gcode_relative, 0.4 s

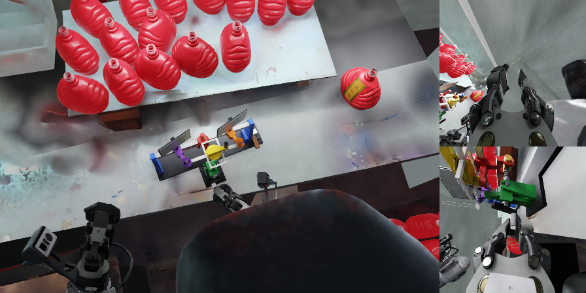R 359 -11 52, 81 57 -13, 3 -27 -96, 10. L 298 210 424, 69 -43 58, -63 4 78, 18. Camera 163 35 1042, 31 -8 -95, -26 -97 0

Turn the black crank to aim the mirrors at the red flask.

T1 G91 G1 X-1.1 Y8.9 Z22.0 A0.4 B0.5 C0.2 S0.0
T2 G91 G1 X0.0 Y0.0 Z0.0 A0.0 B0.0 C0.0 S19.3
